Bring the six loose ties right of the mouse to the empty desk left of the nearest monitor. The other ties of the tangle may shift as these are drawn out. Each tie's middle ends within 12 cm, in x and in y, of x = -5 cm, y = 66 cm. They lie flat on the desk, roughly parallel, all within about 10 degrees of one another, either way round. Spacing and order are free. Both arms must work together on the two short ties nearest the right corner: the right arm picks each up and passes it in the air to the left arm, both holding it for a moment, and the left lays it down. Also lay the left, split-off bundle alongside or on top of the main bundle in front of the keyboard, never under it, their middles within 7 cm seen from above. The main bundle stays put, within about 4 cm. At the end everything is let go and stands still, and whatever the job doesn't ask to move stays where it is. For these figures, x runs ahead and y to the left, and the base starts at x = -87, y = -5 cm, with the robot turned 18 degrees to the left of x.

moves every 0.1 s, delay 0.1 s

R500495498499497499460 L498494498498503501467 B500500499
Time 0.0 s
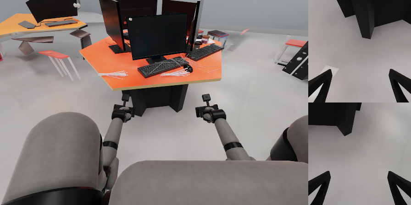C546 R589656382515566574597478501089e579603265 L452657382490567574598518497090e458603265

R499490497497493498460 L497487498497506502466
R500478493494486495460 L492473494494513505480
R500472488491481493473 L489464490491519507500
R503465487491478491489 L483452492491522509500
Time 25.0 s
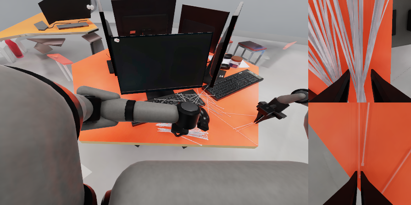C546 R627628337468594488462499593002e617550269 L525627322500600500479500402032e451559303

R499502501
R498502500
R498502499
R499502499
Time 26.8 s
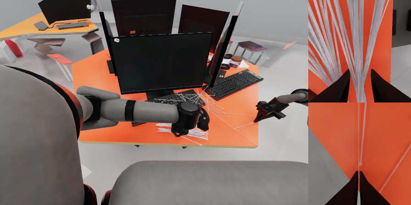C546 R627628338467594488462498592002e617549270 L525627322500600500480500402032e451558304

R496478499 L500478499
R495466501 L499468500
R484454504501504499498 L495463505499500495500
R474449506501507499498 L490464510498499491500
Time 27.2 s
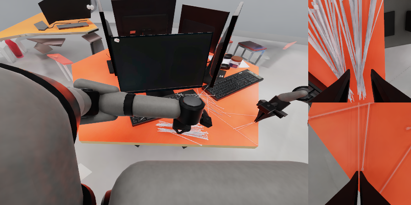C546 R623619336467593486463501593002e618541266 L527615323504600501479502402032e447555303

R459457506502509499498 L481468515496498484495
R452466506502512499498 L477471517494497479495
R443473505501511500498 L470477518493496477500e448519461
R442475506501511500498 L471481515493497476500e456520460
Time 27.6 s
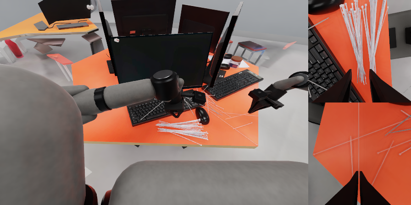C546 R603607338467594490477502597002e619526260 L520600332533594497483503402027e432558294

R440477507502511501498 L471483521495497475500
R439479507502511501498 L471489521494498475500
R438485506501512501498 L472498520493498477500
R435490506501511501498 L473500520493498478500e492520477
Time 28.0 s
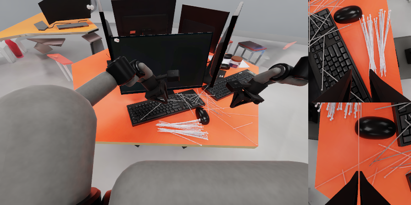C546 R580600341467594497494501600002e617523260 L509591344564576496488505401027e421568281

R432495505500510501498 L481501514494499484500e494509486
R431496505501510502498 L487500510497499490500
R431496505501507502498 L496499502499501495500
R432496504500504502498
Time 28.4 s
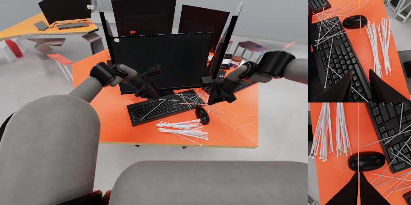C546 R554600343466594502509501600002e615530270 L503591349576565494490502400027e420572276

R444496504 L501500498
R455496503 Le497493501
R478497502e489500515 Le496491501
R492497502e495493506
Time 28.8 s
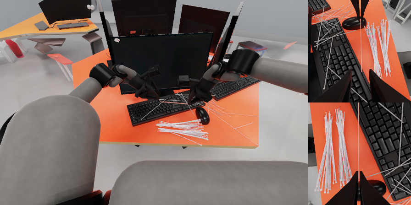C546 R535599344465594502509501600002e610537280 L504592348576564491489500401027e419572276

R501497502 L498497502
R500497501 L499498501
R500499500 L499498501
hold
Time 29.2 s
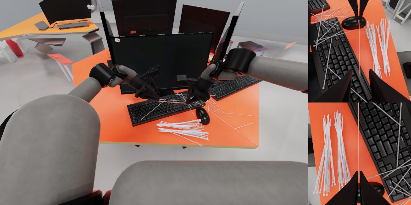C546 R536599345466594503510500600002e609536281 L504592348576564492489500401027e419571276

hold
hold
hold
hold
hold
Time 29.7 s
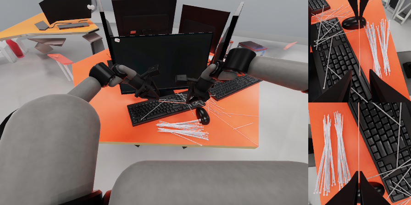C546 R536599345465594503510501599002e609536281 L504592348576564492489501401027e419571276

hold
hold
L502503500
L505506500
L512513499500499500500
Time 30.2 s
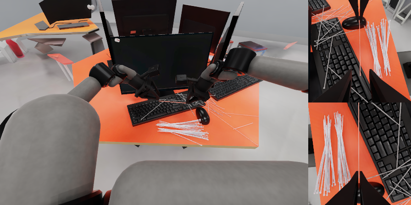C546 R536599345465594503510501599002e609536281 L504593348576564492489500401027e420571277

L517517499
L517516499499499500500
L513514500
L507508501e501499502
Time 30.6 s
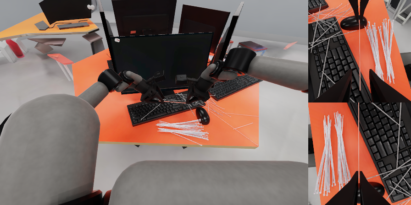C546 R536599345465594503510501599002e609536281 L510599348576564492490500400027e421573277

L503503500e498496501
L500499501501499500473
L500499500500499500473
L501500499500500500487
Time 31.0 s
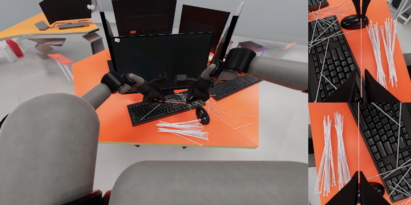C546 R536599345465594503510500599002e609536281 L511600348576564493491500400001e422573278

hold
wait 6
R500500500500500500525
R500500499500500500525
R500500499500500500518
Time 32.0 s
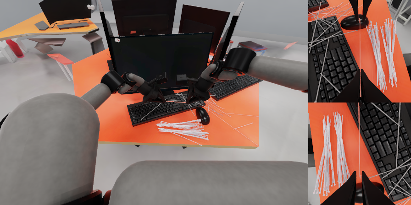C546 R536599345465594503510500599024e609536281 L511599348576564493491500400001e422573278

hold
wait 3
R501499500
R502499500
R513497500 L494500501
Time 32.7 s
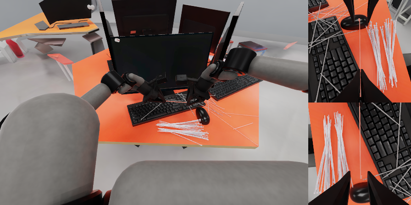C546 R536599345465594503510500599026e610535279 L511599348576564493491500400001e421573277

R524495499 L489499501
R543496497500498499500 L468498501
R554497497500496499500 L453500497
R563504496500495498500 L438507496498495500500e472476469
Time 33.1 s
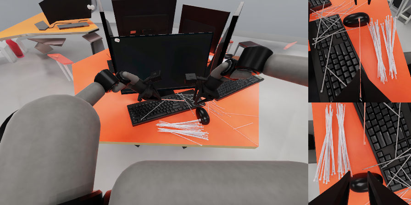C546 R549596343464593502505500600026e614529272 L500597350576564496492503400001e417569272

R565510496500494498500 L434511492497491500500e471472463
R566513495500493498500 L429516492498483501500
R565513495500493498500 L432516491498479501500
R564512495500493498500 L436521486496478500500
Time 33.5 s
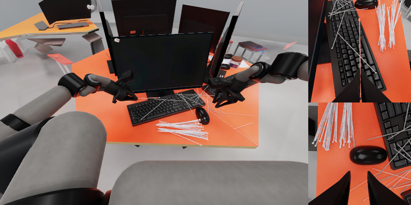C546 R572600341464593499493499600026e617523261 L471597350576564513514505401001e408564257

R563513495499493498500 L437525483495478499500
R563513494499492498500 L433526483495475497500
R562513494500492498500 L432522487496475496500
R562513493500492499500 L433515492498476498500
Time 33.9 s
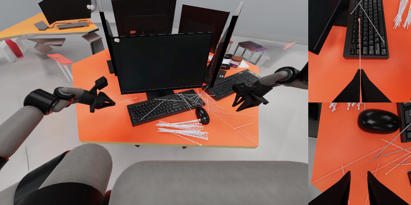C546 R596604339465593495481498598026e618523259 L445605346568565535545501411001e410572240

R561514493499492499500 L433511495499476499500
R551521494499494498500 L439512508500477499500
R537529495499494499500 L444515520499476499500
R518530496499496500500 L451514538500476499500
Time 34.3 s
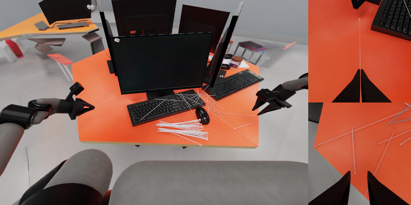C546 R618611337466594492472498596026e619528261 L420612349554565554572498430001e413577237

R508528498 L455506552502477501500
R501515501 L457505557502477501500
R501505503 L457501558502477501500
R502500502 L461502557503480500500
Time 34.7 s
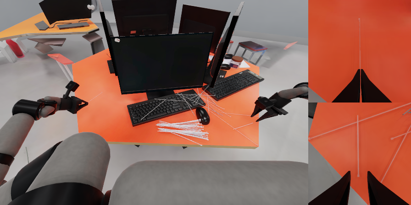C546 R619618335466593490471500596026e619534263 L402619369532567568591499458001e413575252

R503499502 L466504555503484500500e514497556
R503499502 L479506541504491500500e515501543
R504500502 L492506530504496499500
R503500502 L498508515
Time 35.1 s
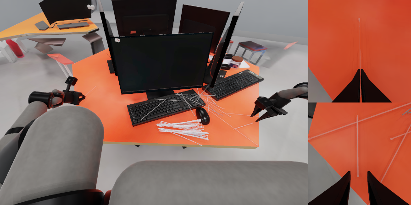C546 R619618336466594490471500596026e619534263 L392623385521565573596501472001e416574268

R502499501 L500511505
R502499501 L502506502
L501506500
hold
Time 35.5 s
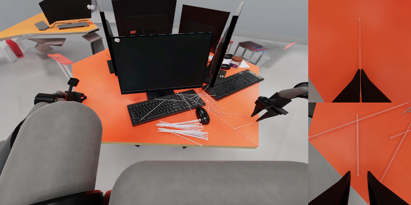C546 R619618336466594490471500596026e619534263 L392627386520565574596500473001e418575271

hold
hold
hold
hold
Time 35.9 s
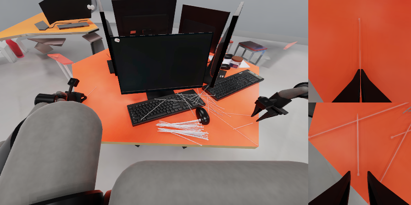C546 R619618336467594490471500596026e619534263 L392627386520565574596500473001e418575271

hold
hold
R501504500 L501500500500501500514
R501507499 L501500500500501500513
R501514498499499500500 L500500500500500500510
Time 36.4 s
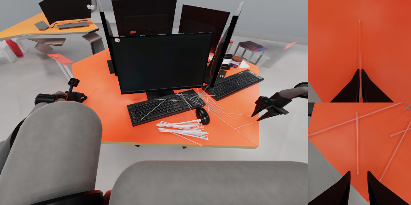C546 R620618336467594491472499596026e619535264 L392627386521564574596500472012e418575272

R500521497
R499521497 L499500500
R498518498
R498512500 L499494500
